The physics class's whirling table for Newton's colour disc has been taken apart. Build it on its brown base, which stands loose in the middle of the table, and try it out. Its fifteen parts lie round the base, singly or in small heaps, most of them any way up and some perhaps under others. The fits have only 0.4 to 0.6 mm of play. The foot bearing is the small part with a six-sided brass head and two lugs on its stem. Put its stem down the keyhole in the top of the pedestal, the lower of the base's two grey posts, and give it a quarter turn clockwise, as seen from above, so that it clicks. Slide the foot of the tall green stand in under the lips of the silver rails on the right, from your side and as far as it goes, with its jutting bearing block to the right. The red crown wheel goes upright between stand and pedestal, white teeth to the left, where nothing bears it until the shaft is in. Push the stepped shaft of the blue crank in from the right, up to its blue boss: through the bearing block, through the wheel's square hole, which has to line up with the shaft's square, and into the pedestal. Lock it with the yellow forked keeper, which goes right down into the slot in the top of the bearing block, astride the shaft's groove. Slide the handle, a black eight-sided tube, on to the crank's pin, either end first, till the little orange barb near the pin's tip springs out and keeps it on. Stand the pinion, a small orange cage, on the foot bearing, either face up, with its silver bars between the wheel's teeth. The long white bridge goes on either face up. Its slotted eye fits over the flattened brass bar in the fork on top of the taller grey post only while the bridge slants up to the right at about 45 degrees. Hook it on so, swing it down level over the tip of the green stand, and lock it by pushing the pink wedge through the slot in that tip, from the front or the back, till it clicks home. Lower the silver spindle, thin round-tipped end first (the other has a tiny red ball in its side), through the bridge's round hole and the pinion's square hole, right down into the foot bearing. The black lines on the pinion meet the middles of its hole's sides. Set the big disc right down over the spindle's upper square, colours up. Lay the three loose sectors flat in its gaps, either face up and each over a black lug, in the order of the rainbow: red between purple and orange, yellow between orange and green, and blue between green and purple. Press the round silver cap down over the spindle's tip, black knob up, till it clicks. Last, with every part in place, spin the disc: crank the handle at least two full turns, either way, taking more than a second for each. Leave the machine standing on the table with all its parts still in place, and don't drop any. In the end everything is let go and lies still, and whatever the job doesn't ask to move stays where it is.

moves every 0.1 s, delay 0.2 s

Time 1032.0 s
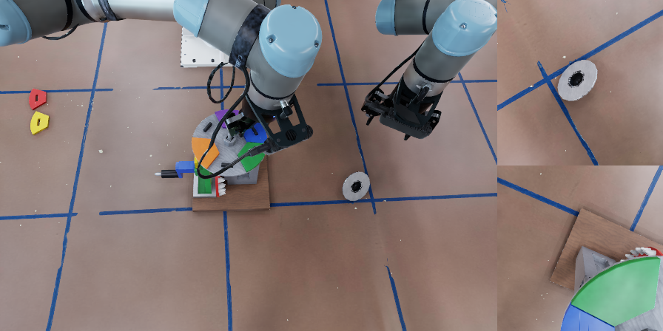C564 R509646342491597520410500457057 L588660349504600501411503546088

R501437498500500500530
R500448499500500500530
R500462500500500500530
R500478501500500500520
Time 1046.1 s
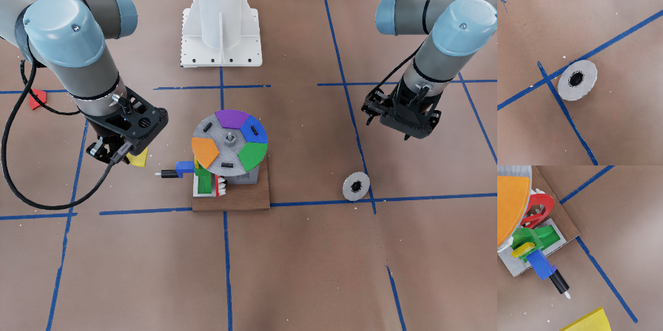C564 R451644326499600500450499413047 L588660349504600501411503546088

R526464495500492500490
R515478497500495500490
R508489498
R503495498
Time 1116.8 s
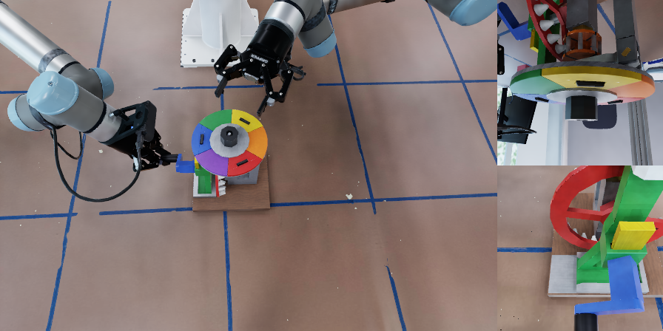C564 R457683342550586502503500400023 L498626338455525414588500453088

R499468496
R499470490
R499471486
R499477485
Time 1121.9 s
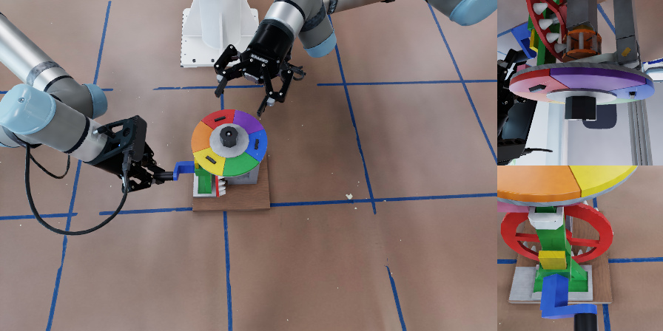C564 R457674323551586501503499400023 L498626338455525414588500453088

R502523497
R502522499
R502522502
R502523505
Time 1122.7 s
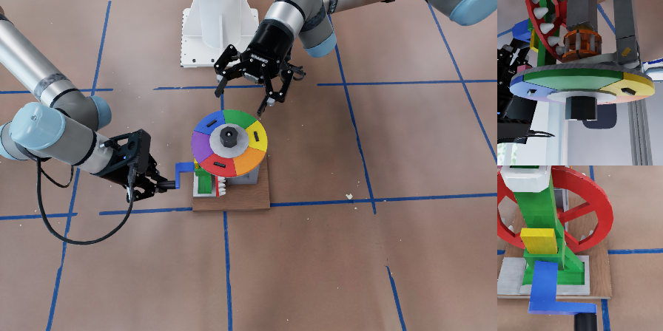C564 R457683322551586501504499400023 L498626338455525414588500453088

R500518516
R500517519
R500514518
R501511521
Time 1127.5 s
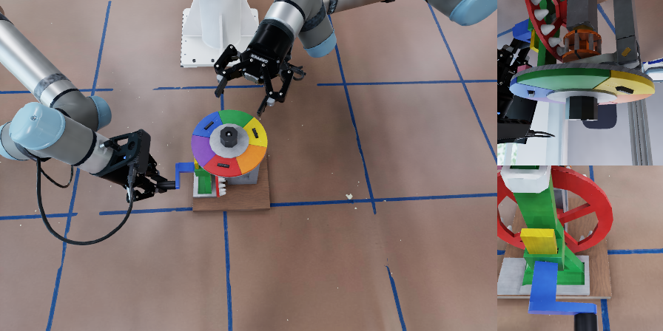C564 R457683322551586501504499400023 L498626338455525414588500453088

R500516511
R500514512
R501512512
R501510512
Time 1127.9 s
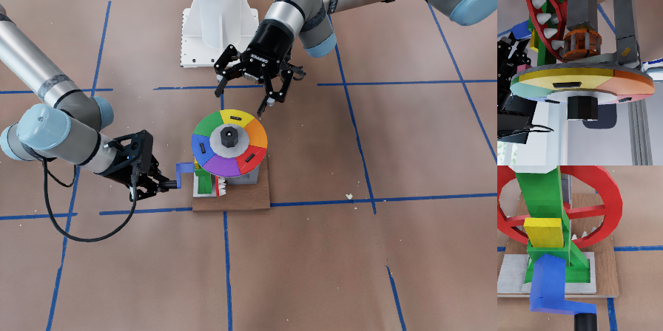C564 R458686324551586500504498400023 L498626338455525414588500453088

R501509511
R501508511
R501507510
R501506509
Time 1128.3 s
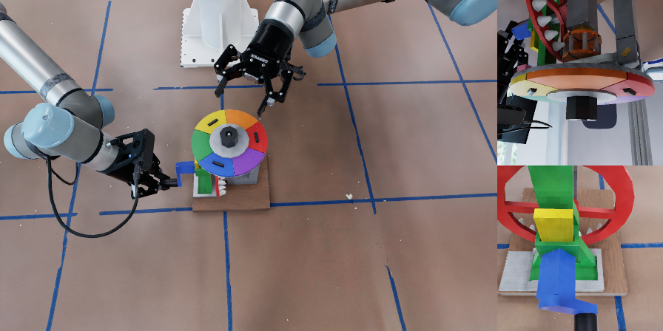C564 R457688327551586501503499400023 L498626338455525414588500453088

R501505509
R501504508
R501503508
R501503508
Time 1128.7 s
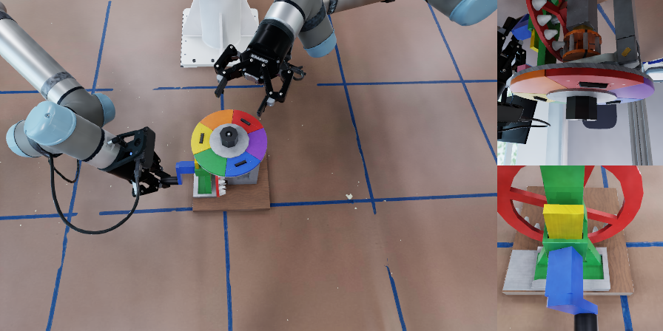C564 R457689328551586500503499400023 L498626338455525414588500453088

R501503507
R501503507
R501503507
R501503507
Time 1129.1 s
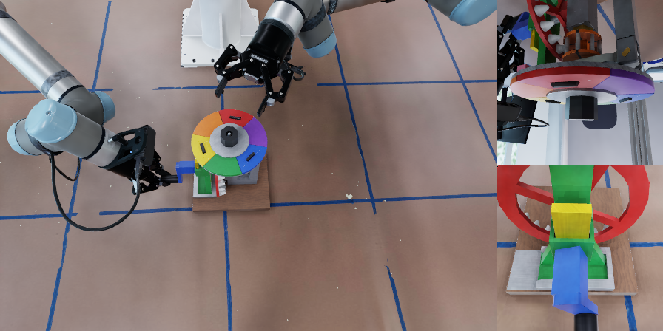C564 R457689329551586500503498400023 L498626338455525414588500453088

R501503507
R501503507
R501502507
R501502507
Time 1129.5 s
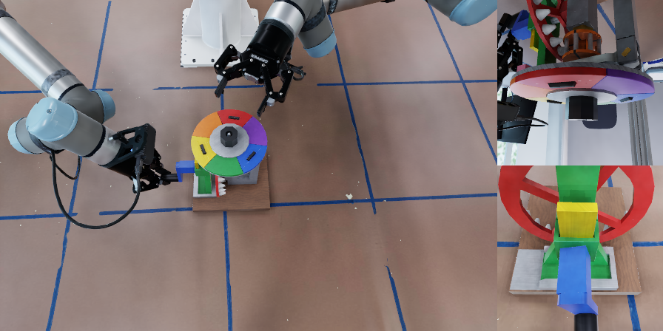C564 R457689330551586500503498400023 L498626338455525414588500453088

R501502507
R501502506
R501502505
R502502504
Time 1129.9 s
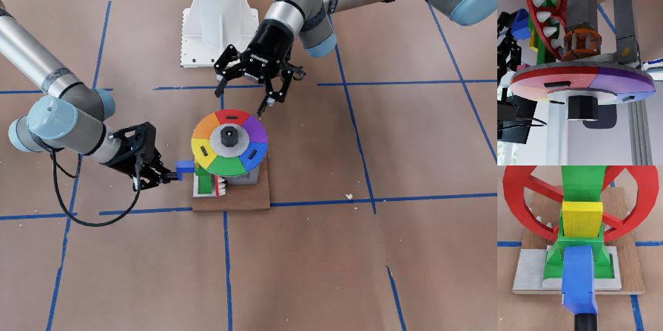C564 R457689331551586500503498400023 L498626338455525414588500453088

R502502504
R501502503
R501502502
R501501502
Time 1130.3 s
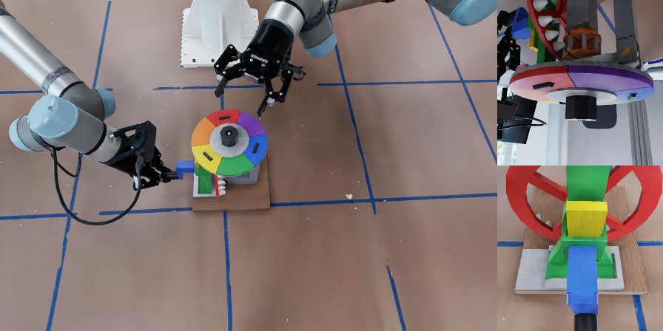C564 R457690332551586501503499400023 L498626338455525414588500453088

hold
hold
hold
hold
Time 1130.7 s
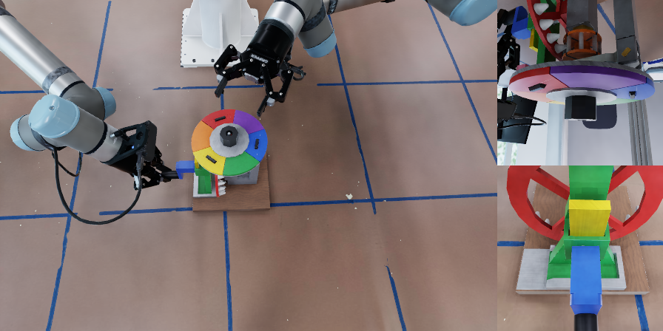C564 R457690332551586501503499400023 L498626338455525414588500453088

hold
R501500500500500500514
R501500500500500500512
R501500500500500500512
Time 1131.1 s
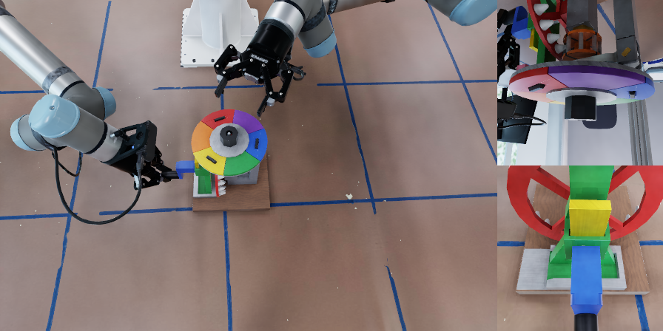C564 R457690332551586501503499400023 L498626338455525414588500453088

R501500500500500500512
R501500500500500500512
hold
hold
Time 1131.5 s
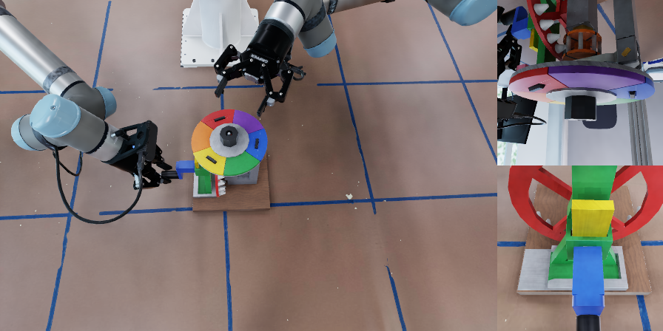C564 R458690333551586501503499400035 L498626338455525414588500453088

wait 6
R495486499
R491472499499500499500
R491452500500500499540
R492438501500500499540
R495448501500500499540
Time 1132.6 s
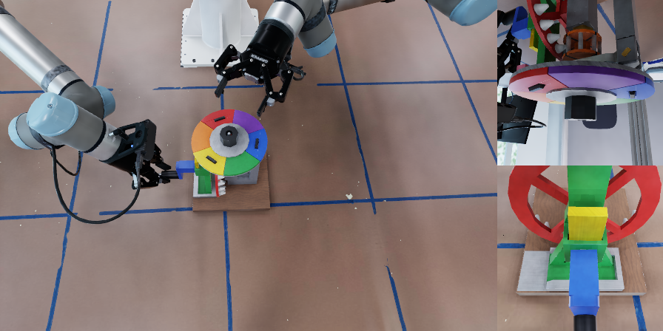C564 R457686332551586500503499400035 L498626338455525414588500453088

R497462501500500500540
R498478502500500500540
R499489502500499500527
R500495501500499500512
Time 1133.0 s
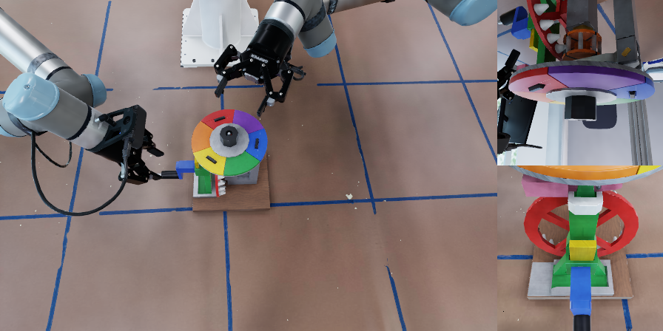C564 R456674332552586500503499400075 L498626338455525414588500453088

R500497501500499500512
R500499501500500500506
hold
hold
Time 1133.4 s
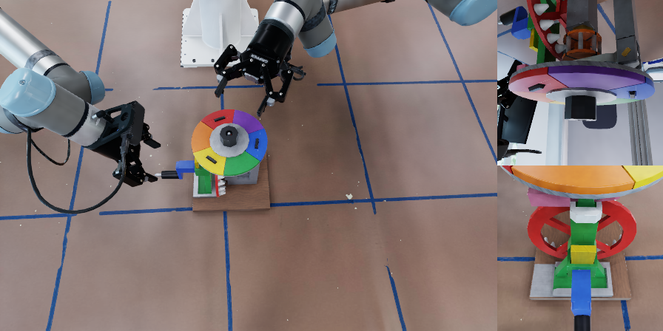C564 R455672332552586501503499400087 L498626338455525414588500453088

hold
hold
hold
hold
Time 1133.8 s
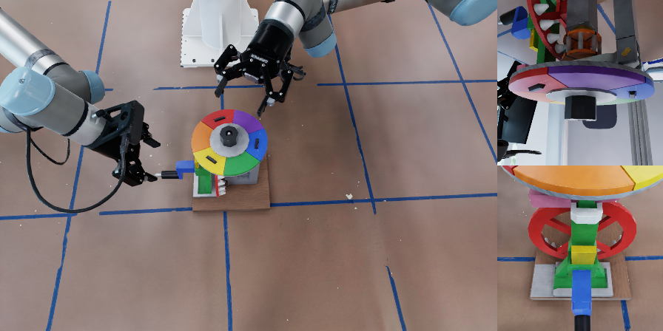C564 R455672332552586500503499400087 L498626338455525414588500453088

hold
hold
hold
hold
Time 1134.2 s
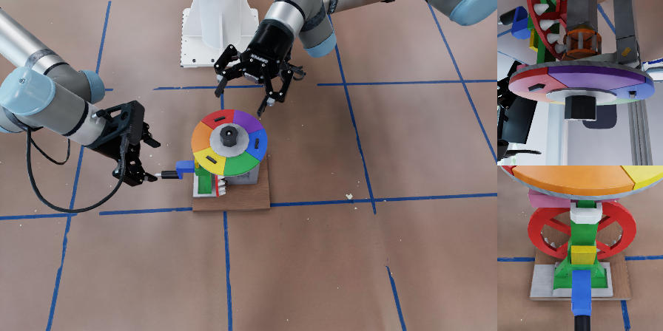C564 R455673332552586500503499400087 L498626338455525414588500453088

hold
hold
hold
hold
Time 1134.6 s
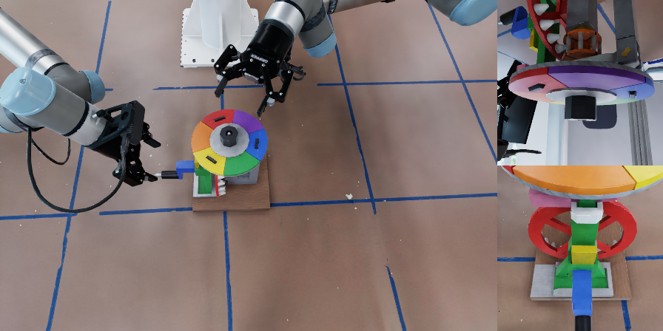C564 R455673332552586500503499400087 L498626338455525414588500453088

hold
hold
